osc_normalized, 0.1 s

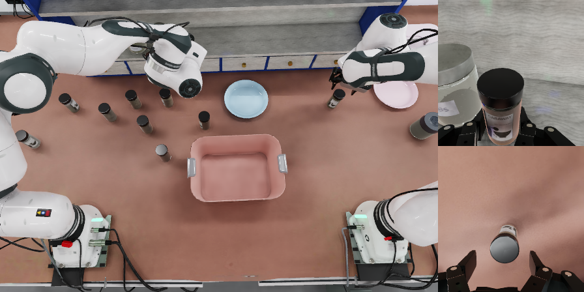R 484 -456 116, 0 -4 -100, 37 93 -3, 72. L 668 172 159, 87 17 -47, 19 -98 1, 43. Camera -88 27 1045, 35 0 -94, -1 -100 -1

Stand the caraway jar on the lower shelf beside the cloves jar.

[0.000, 0.000, 0.000, -0.002, -0.001, -0.007, -0.62, 0.000, 0.000, 0.000, 0.001, -0.003, -0.006, 0.93]
